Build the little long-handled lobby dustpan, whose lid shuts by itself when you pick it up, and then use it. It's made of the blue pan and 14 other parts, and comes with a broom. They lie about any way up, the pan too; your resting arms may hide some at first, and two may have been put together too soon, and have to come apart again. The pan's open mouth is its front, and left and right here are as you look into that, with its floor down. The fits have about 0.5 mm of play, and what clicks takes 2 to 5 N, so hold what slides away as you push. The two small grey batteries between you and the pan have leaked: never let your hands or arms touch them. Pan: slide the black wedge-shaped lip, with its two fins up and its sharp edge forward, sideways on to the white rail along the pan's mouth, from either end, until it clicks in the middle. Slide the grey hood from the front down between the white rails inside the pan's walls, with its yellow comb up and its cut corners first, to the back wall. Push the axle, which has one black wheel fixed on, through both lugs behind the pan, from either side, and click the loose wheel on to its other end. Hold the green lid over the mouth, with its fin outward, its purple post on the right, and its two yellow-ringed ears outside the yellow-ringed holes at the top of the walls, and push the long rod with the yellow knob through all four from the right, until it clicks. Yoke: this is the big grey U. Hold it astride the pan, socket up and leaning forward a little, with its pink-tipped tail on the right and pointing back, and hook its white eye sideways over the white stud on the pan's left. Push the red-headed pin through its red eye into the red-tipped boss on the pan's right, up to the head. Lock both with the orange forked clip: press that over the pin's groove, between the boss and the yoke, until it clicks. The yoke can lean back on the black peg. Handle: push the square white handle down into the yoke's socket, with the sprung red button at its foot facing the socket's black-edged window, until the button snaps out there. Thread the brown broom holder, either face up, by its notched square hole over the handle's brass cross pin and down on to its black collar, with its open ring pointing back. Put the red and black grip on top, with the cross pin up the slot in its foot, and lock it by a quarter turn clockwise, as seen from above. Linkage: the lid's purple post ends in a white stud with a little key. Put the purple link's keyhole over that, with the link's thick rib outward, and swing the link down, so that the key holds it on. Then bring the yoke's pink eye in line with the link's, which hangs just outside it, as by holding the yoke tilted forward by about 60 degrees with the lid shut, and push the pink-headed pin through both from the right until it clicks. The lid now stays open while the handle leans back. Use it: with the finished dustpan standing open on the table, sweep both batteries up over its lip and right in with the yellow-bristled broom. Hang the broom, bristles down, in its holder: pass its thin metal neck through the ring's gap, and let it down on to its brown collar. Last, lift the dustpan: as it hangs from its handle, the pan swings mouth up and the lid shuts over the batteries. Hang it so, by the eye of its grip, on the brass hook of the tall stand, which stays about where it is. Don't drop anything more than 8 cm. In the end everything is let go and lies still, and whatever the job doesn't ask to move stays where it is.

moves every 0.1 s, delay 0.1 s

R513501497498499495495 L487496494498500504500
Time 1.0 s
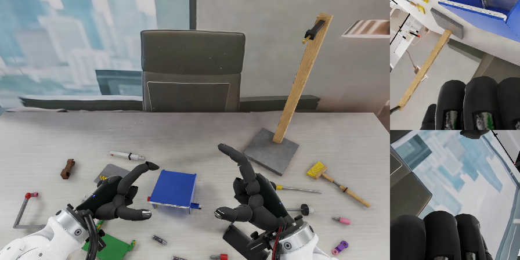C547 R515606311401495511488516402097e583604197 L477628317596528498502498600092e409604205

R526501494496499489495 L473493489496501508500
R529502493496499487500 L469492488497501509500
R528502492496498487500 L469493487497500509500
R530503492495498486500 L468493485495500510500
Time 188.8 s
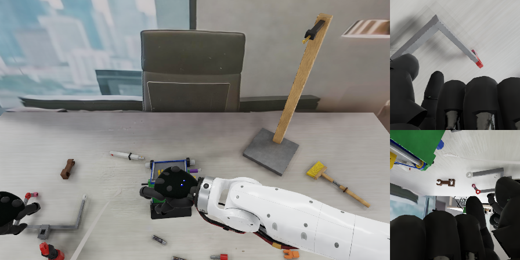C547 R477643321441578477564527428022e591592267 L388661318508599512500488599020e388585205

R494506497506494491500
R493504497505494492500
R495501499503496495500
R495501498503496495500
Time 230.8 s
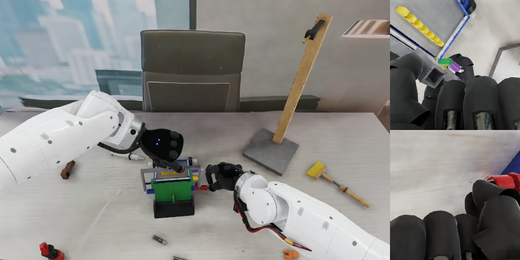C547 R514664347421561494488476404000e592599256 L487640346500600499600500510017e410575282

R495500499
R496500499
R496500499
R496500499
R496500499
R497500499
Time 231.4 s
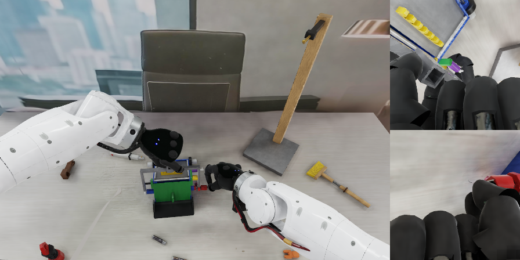C547 R513664347421561494488476404000e592599256 L486640346500600499599500510017e410575282

R498500499
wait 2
L502500499
L502500499
L502501499
L502500499
R500500500
R501499500 L502499499
R502499500 L502499499
R503499500 L502498499
R502499500 L502498499e498490504
R501499500 L502499499e498488505
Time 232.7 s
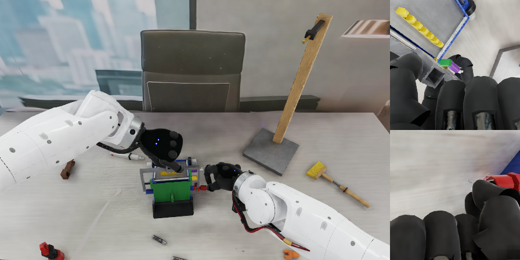C547 R513664347421561494489476404000e592599256 L486640346500600499599500511017e409574282

R500499500
R500499501 L502499499
R500500501 L503499499
R499500501 L502499499
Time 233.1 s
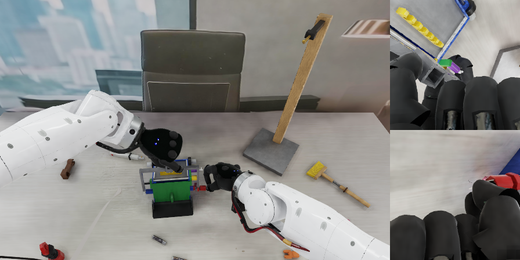C547 R513664347421561494489476404000e592599256 L486640346499600499599501510017e409572283

L502499500e499491504
L502499500e500491504
hold
hold
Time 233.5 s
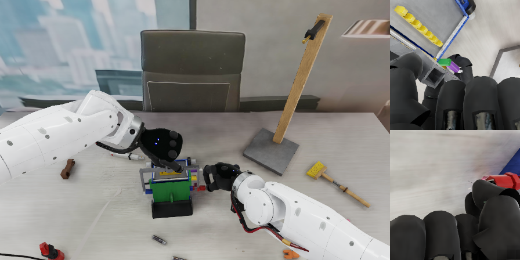C547 R512664347421561494489476404000e592599256 L486640346499600498599501510017e409571283

hold
hold
hold
hold
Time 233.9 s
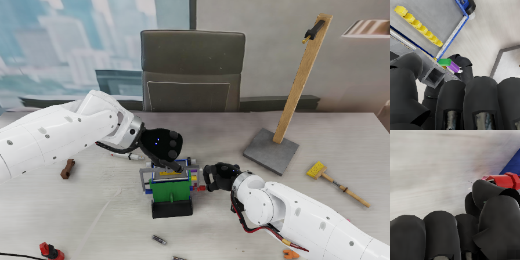C547 R512664347421561494489476404000e592599256 L486640346499600499599501510017e409570283

hold
hold
R506499501
R512499501
R523488491500501500514
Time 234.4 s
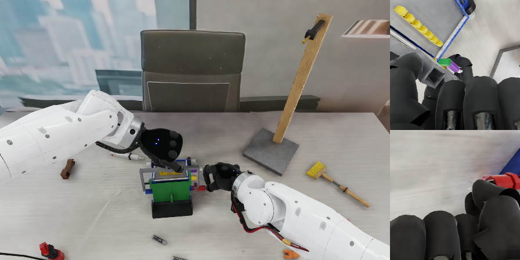C547 R512664347421561494489476404000e593598255 L486640346499600499599501510017e409570283

R533477482500501500514
R538472475500501499524
R540472474500501498516
R527484483500500498507
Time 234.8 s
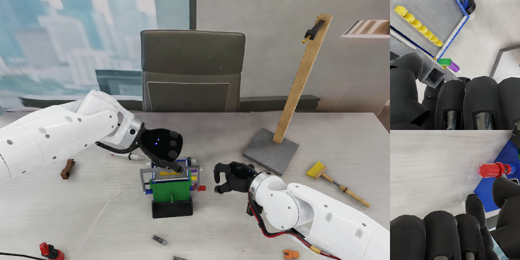C547 R522654340420560494489476404021e603593250 L486640346500600498599501510017e409570283

R515497494
R505502499
R503501500
R504501500
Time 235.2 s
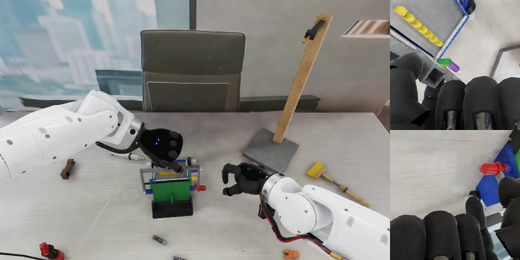C547 R526651337421561494489476403025e608588246 L486640346500600498599501510017e409570283

R503501500
R502501500
hold
R502501500e500501498
R506502498501501501500e501502493
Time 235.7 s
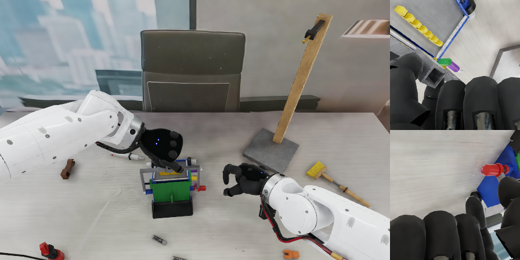C547 R527651337421561494489476404025e608589245 L486640346500600498599501510017e409570283

R511504495503502501500e502503486
R518508490504502501500e502504479
R523511485505502501500e503504473
R529514481505503500500e504502468
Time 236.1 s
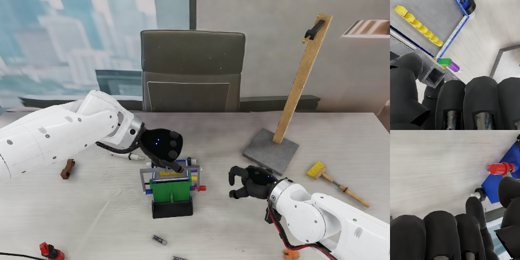C547 R532652335420560499487482402025e609590240 L486640346500600498599501510017e409570283

R535516476505503499500e504500465
R539515471505502498500e504497462
R541516465504501497500e505493461
R542516461503500496500e505489461
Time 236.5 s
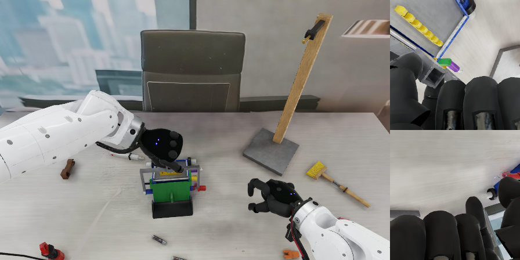C547 R546656327421560507485492401025e610589226 L486640346500600498599501510017e409570283

R542514458503499495500e505486463
R540512457502498495500e505483466
R536510457501497495500e504482470
R532508459500497495500e504482474
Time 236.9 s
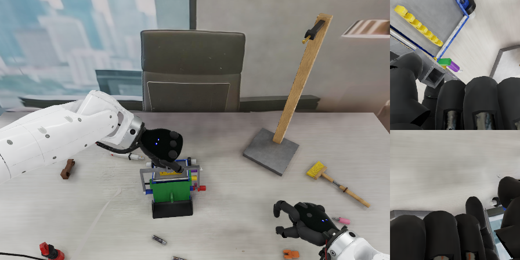C547 R562659312424565509488499401025e612584213 L486640346500600498599501510017e409570283

R527506463499497495500e503482478
R522504468499497496500e503484483
R515502476500497497500e502488488
R509502485e501493493
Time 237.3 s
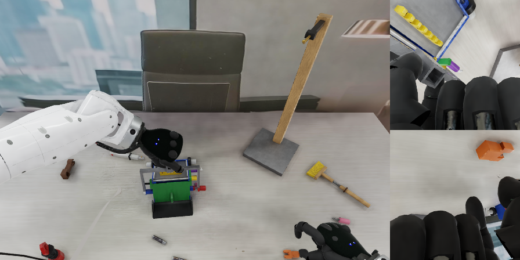C547 R572661299428569506492500400025e614578205 L486640346500600498599501510017e409570283

R504501493e501497497
R501500498
hold
hold
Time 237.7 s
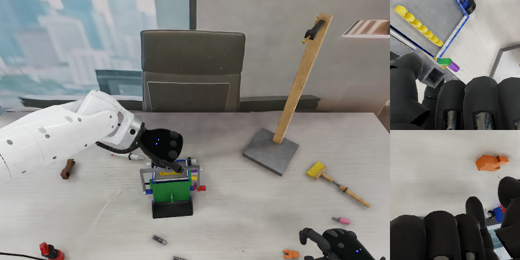C547 R574661296429570505493500400025e614577203 L486640346500600498599501510017e409570283

hold
R495509501
R490519502
R490518502
R492513503501500500500
R494510502
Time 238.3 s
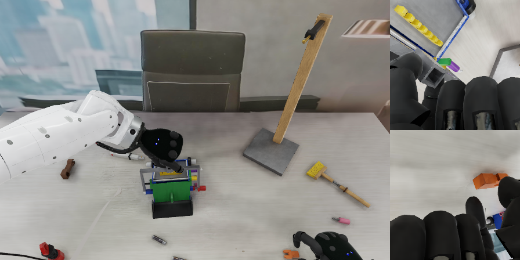C547 R571667296429571504494500400025e611581204 L486640346500600498599501510017e409570283

R494510502
R497506501500500501473
R498502501500500501473
R500501501500500500492
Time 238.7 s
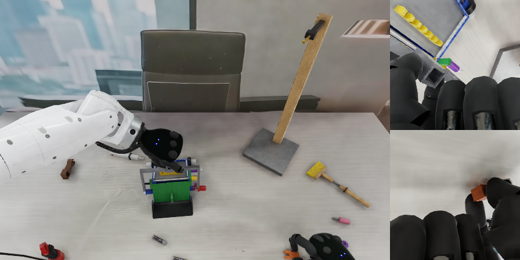C547 R570670297429570504495501400011e610584204 L486640346500600498599501510017e409570283

R500501501500500500492
R500501500500500500492
R500492500
R500484500
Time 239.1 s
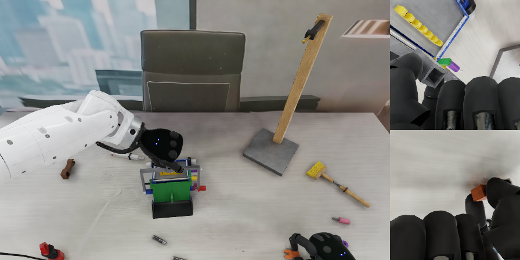C547 R570669297429570504494501400011e610584204 L486640346500600498599501510017e409570283

R500479500
R500479498
R500487498
R500496498
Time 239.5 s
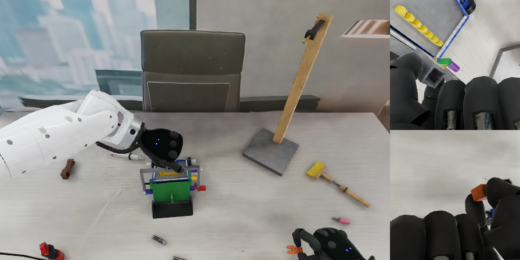C547 R570662297429570505494501400011e613579203 L486640346500600498599501510017e409570283

hold
hold
hold
R492492505494506504492
R485484510489511507492 L500501500
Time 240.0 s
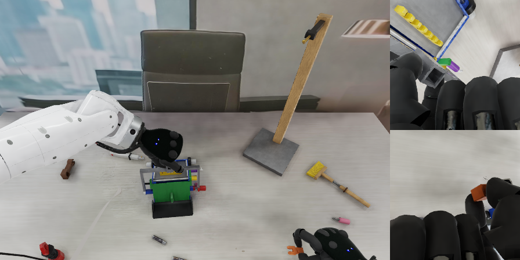C547 R569661297428570505492499400011e613578203 L486640346500600498599501510017e409570283

R479478511489511509492
R479478511489511509492
R479478511488512509492 L501501500
R479478512489512509492 L501502500e500492504
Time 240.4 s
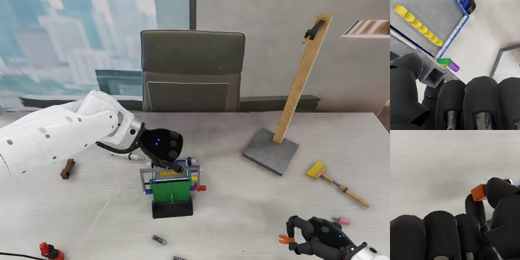C547 R562654302422562506476479405011e613577201 L486640346500600498599501510017e409570284

R479478512489512509492 Le500491504
R479477513489512509492 L498502499
R479475515490512509492
R479475515490512509492
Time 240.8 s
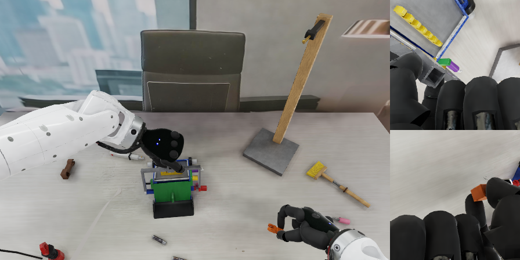C547 R555646306416554510463458417011e611580201 L487640346500600499600500510017e409568284

R478476515490512509492
R478478515490512510492
R478481516490512510492 Le500492503
R478484516490512509492 Le500491503
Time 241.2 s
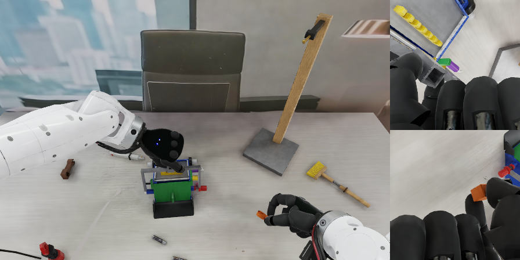C547 R547639310413546518455439435011e607588205 L487640346500600499599500510016e409568284

R477487516490512510492
R477489516490512510492
R478494516489512510492
R478493516494507509492
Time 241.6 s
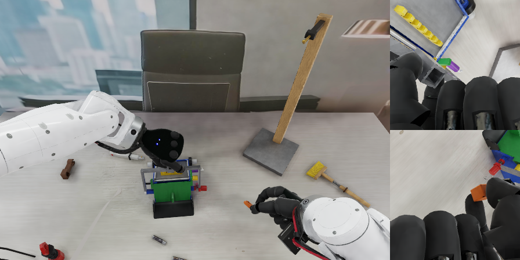C547 R539636315412539526453423456011e601598213 L487640346500600499599500510016e409566285

R486498511494507506492
R488506510490511505492e543465552
R492515511485514503492e533472555
R490521514482517505492e512488550 Le501493503
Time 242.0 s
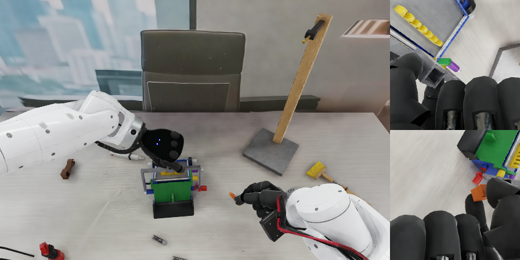C547 R531634319410529531461415466011e602598223 L487640346500600499599500510016e409565285

R487524516481518506492e495503543 Le501492503
R483525517482517507492e481514534
R479522518486515508492
R477518517489513509492
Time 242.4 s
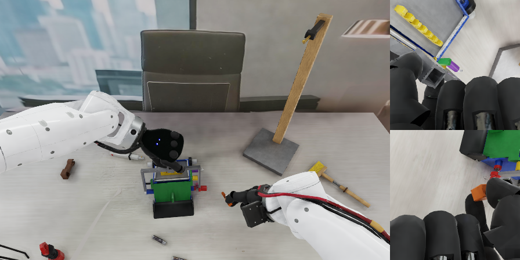C547 R526644323416531544464407497011e600599236 L487640346500600498599500510016e409564286

R477518515488513510492
R478518515488513510492e479509521
R478517515488513510492e486502524
R490510510494507504492
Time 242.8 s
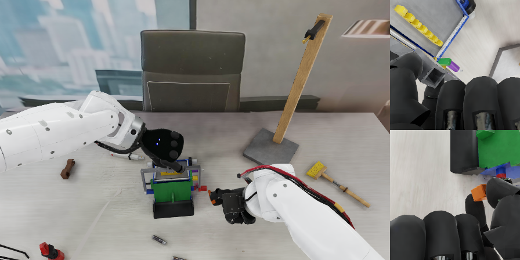C547 R517652328421529554479404520011e589606242 L487640346500600498599500510016e409564286

R490508509495506504492
R487511508493507505492e494498516
R487511509493508505492e496496519 Le501494502
R495506507496504502492 Le501494503
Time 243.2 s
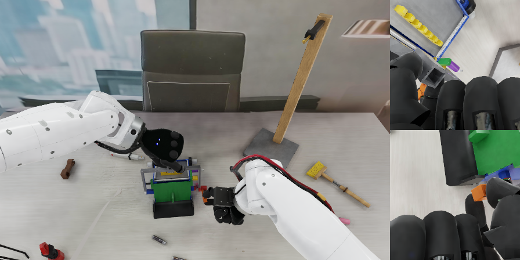C547 R512656331425529559489406532011e586606247 L487640346500600498599500510016e409564286

R496505506497503502492
R493506505496504502492
R493506505496504502492e499496511
R494504505497503503492e502494511
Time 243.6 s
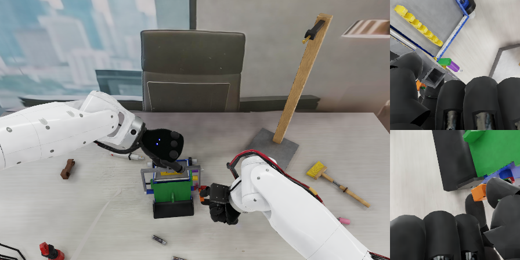C547 R510659333427530562494408538011e584606251 L487640346500600498599500510016e409562286

R497504505498503501492
R497505505497504501492
R494505503497503502492
R496503503
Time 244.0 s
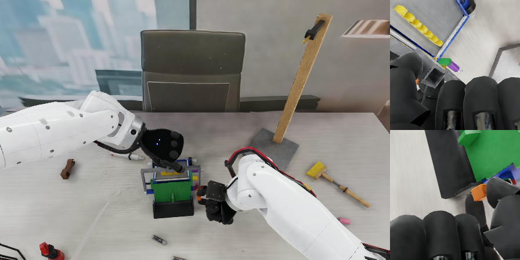C547 R509661334429531564498409542011e583605254 L487640346500600498599500510016e409562286

R498500502e502497505
R499499502e503496504
hold
hold
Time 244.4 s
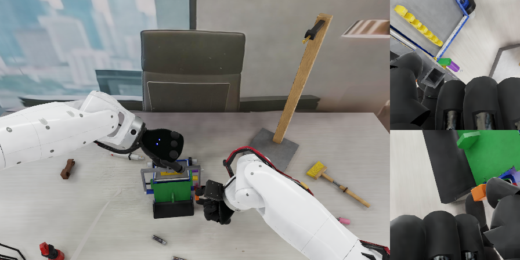C547 R507661335430531564500410543011e583605255 L487640346500600498599500510016e409562286

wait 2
R501501500500500501492
R502501501499501502492
R503502501
R503502501499501502492
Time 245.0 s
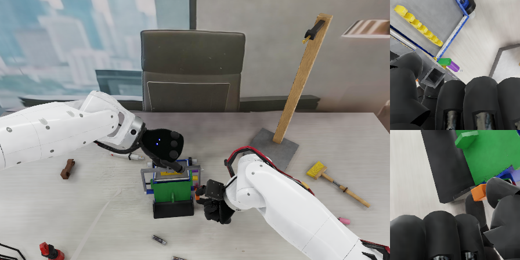C547 R508662335430530565501410544011e583605255 L487640346500600499599500510016e409562286

hold
Re504497502
Re504497502
hold
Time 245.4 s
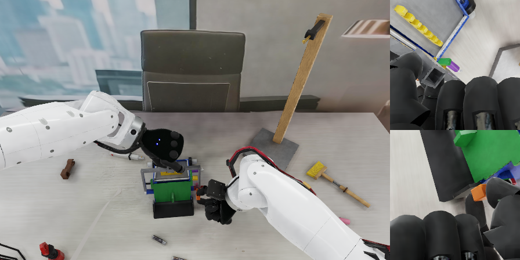C547 R508662335430530565503410544011e584604255 L487640346500600499599500510016e409562286

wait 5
R499500501
R499501503499499500492
R499501504
R498501505
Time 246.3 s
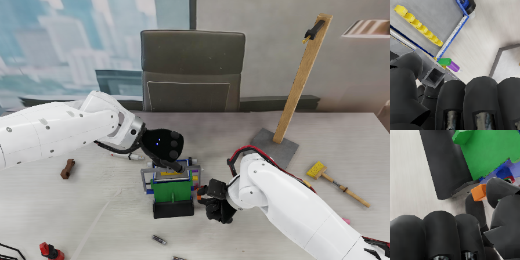C547 R509663336430530564503411545011e584604256 L487640346500600499599500510016e409562286

R498501504
R499501504
R499501504e502495507
R500502504e502495507
